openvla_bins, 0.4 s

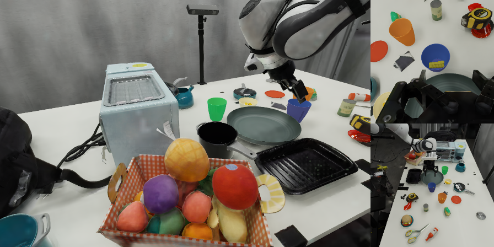R 374 -98 626, 63 54 55, 16 60 -78, 88. Camera 386, -4 -85 -52

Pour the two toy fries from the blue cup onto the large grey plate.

130 136 136 121 119 112 255
